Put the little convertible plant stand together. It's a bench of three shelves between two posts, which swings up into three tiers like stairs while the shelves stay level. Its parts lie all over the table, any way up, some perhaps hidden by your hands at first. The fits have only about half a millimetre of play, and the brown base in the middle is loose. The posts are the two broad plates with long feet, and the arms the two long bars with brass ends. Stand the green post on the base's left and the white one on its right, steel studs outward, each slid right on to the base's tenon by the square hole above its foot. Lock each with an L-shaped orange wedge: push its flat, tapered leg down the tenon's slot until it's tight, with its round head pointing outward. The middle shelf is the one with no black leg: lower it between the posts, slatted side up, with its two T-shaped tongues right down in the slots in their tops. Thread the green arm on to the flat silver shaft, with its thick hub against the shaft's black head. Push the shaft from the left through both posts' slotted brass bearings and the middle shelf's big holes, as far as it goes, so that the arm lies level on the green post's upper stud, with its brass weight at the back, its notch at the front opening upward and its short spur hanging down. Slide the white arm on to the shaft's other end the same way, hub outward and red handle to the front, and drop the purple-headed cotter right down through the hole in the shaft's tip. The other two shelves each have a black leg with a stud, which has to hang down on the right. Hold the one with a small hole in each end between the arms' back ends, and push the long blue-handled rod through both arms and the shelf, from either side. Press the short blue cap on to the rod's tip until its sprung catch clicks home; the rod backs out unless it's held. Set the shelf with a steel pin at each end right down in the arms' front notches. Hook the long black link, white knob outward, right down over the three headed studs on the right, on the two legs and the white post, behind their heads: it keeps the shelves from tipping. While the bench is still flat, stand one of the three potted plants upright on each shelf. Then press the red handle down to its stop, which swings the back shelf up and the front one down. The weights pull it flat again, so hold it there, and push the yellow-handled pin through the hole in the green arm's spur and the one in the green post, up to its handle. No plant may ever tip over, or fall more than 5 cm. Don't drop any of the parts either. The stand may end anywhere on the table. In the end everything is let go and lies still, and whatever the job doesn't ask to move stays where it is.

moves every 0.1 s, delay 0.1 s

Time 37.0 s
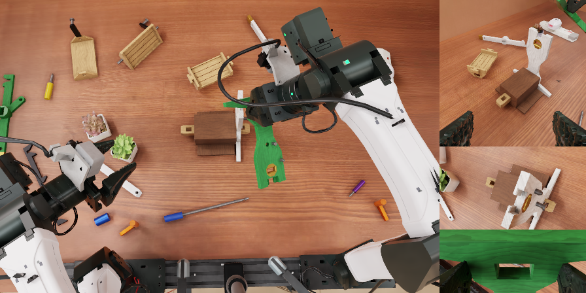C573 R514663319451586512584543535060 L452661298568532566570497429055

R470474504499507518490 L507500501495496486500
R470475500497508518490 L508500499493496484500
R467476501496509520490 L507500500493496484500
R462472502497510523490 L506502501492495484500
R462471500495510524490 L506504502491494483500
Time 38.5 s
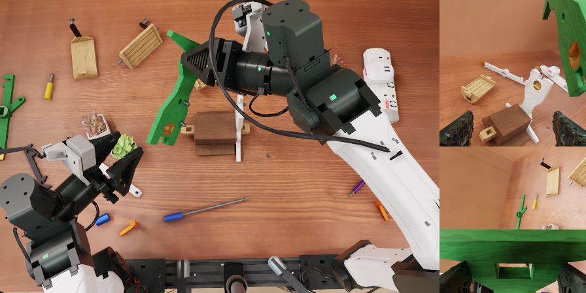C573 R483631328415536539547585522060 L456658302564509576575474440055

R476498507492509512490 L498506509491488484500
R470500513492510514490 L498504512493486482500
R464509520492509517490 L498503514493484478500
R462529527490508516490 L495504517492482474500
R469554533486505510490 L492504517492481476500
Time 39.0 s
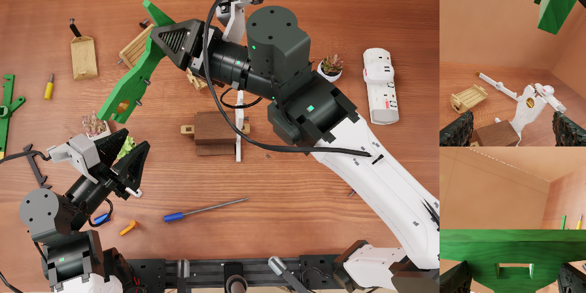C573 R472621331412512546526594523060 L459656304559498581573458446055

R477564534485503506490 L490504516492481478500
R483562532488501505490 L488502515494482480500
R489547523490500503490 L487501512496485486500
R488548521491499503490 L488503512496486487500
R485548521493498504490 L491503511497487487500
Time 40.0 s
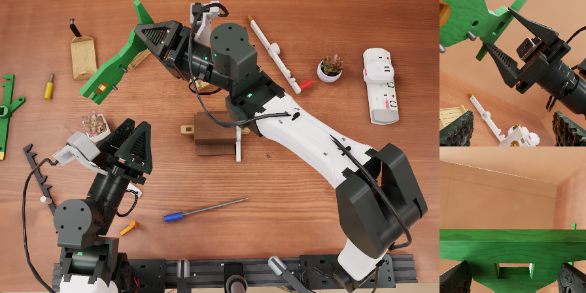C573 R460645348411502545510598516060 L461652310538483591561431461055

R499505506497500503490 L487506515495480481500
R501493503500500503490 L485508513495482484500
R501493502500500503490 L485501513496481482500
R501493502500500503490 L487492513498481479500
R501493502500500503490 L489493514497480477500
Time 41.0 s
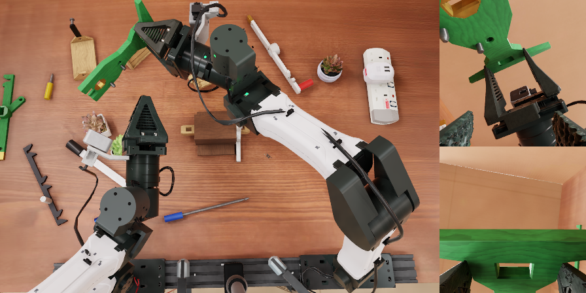C573 R460646349411501545508599513060 L463650319496479598530407481055

R500498501 L490492511499480474500
L490492510499480474500
L487492514500481475500
L484493516501482477500
L485494516501484481500
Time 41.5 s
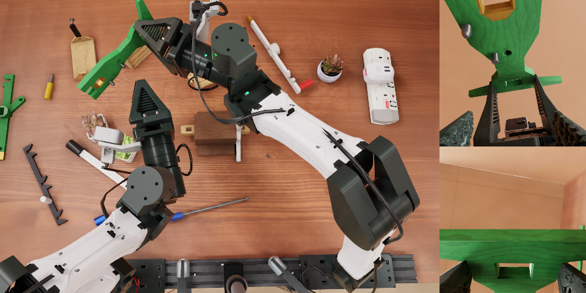C573 R460645349411500545507599514060 L462648325472485595507401486055

L486495513501488485500
L487495512501491488500
L489495510502493491500
L491494510502494492500
L492495510502495494500
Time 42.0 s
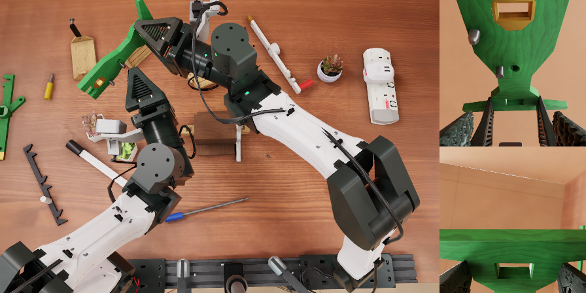C573 R460645349411500545507599514060 L460647330463489592496401487055

L492494509502496495500
L495495505501496496500
L499495502501497497500
L499495502501498498500
L499496501501497498500
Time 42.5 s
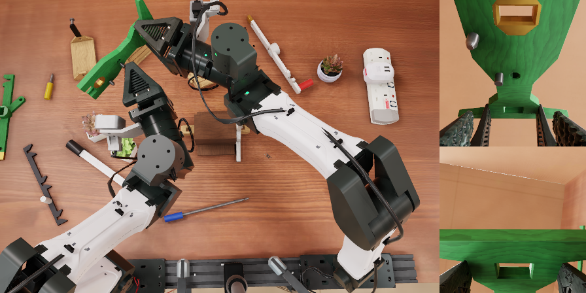C573 R460645349411500545507599514060 L459647331461490592494401486055

L499496501501497498500
L498496501501497498500
L497495501501497498500
L498494501501498497500
L498496501
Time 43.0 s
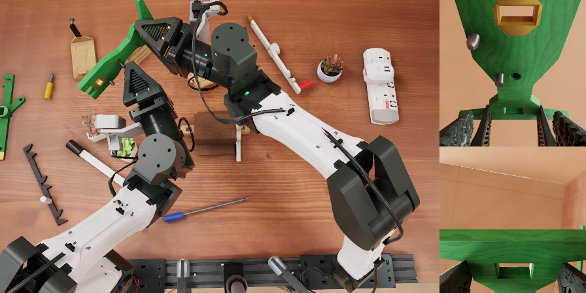C573 R460645349411500545507599514060 L458646332460490591494401486055

L498498500
hold
hold
hold
hold
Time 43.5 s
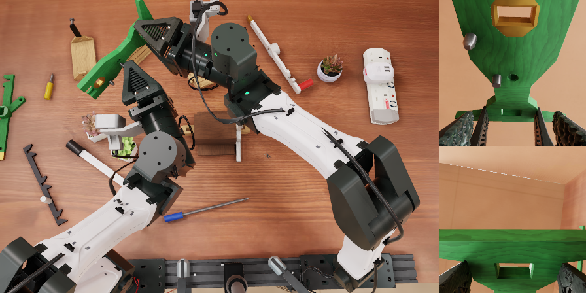C573 R460645349411500545507599514060 L458646332459491591492401486055

L499498502
L498498505
L497498507
L496499509
L498501511499502500500
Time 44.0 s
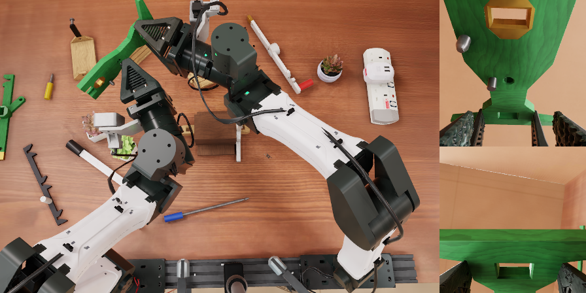C573 R460645349411500545507599514060 L457645333457491590492401486055

L499502511499503500500
L500502512500504500500
L500502512500503501500
L500502513500503501500
L501503511499503501500
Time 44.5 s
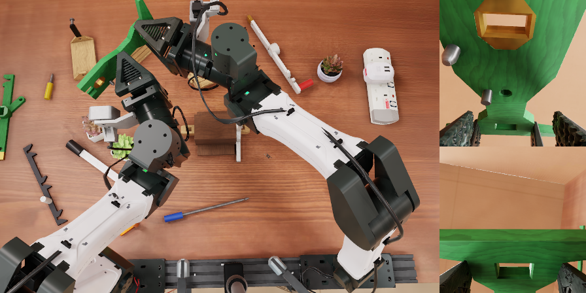C573 R460645349411500545507599514060 L455645336458491590491401486055

L501502511499503501500
L500502511500503501500
L499502512
L500503511
L501501511
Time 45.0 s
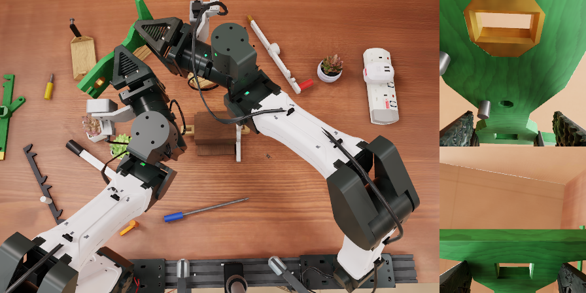C573 R460645349411500545507599514060 L454645339458491590491401486055

L500501511
L500502509
L502503506
L503503505
L502503504
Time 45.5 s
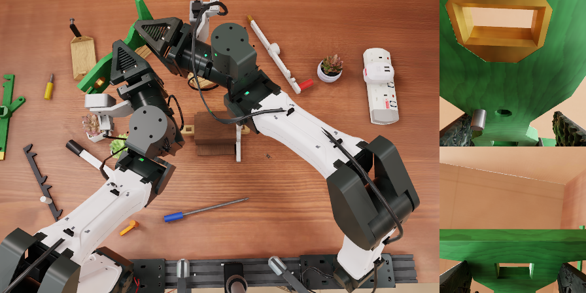C573 R460645349411500545507599514060 L454644341459491591491401486055

L502503504
L502503504
L502502503
L501501502
hold
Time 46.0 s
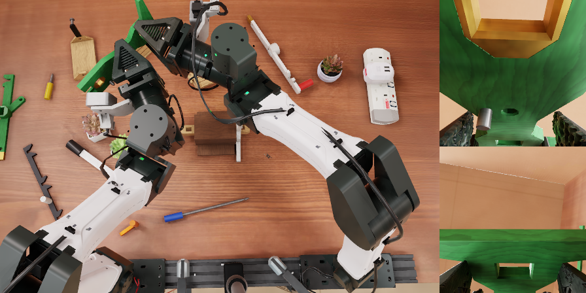C573 R460645349411500545507599514060 L454645341460491591491401486055

hold
hold
L500500500500500500460
L500500500499499500460
L499499500500499500467
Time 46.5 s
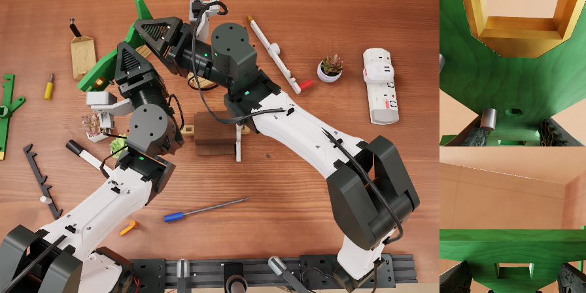C573 R460645349411499545507599514060 L454645342461491591491401486033

R500502500 L499499500500499500467
R500502500 L499500500500499500467
hold
L499500500
L499499499
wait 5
R500501499500500500515
R499501499500500500515
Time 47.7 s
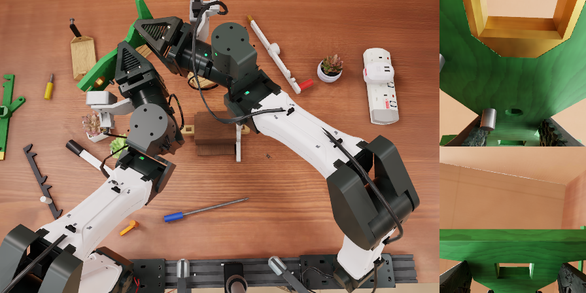C573 R460645349411500545507599514067 L454645342460491591491401486033

R499501499500500500513
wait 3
R503490497502500501500
R505479493503499503500
R515478487504499503500
R525477482504500503500
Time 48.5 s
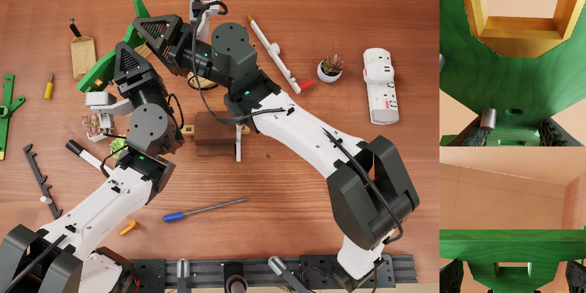C573 R460644349411499545506599515073 L454645342459491591491401486033

R524480483503500502500
R524484484503500502500
R522493485
R522500485
R515501490499499499500
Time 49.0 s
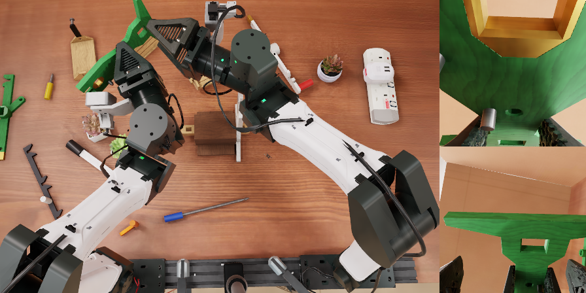C573 R468641345411496546505598517073 L454645342459491591491401486033

R509501493
R505502494
R504506495498499499500
R503507497
R503508498498500499500
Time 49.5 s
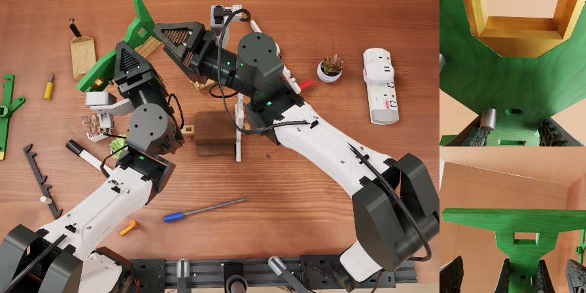C573 R469642344411497545505599516073 L454645342459491591491401486033

R502511499497500498500
R503511499497500498500
R503510499
R502510499
R502510499
R503510499
R503510499
R502509499
R502505499
R501502498
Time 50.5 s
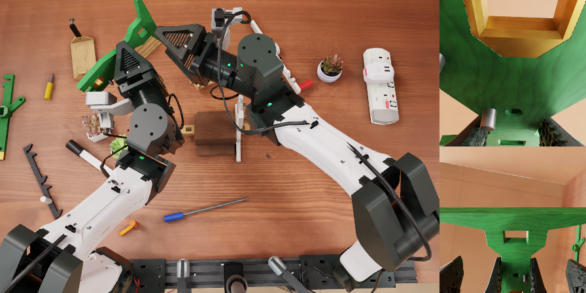C573 R470645344411499545507599514073 L454645342460491591491401486033

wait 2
R500497499
R500497499
R500497499
R501497499
R500497499
R500497499
R500497499
R500497499
R500497500
R500497500
R500497499
R500497500
R500497500
R500497500
R500497500501500501460
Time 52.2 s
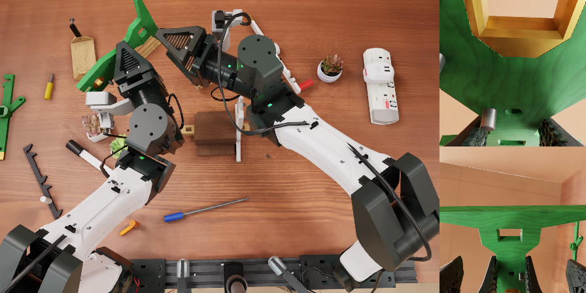C573 R470646344411500545507599513062 L454645342460491591491401486033

R500497500501500501460
R500498500501500501460
R500498500501500501474
R500498500501500501487
hold
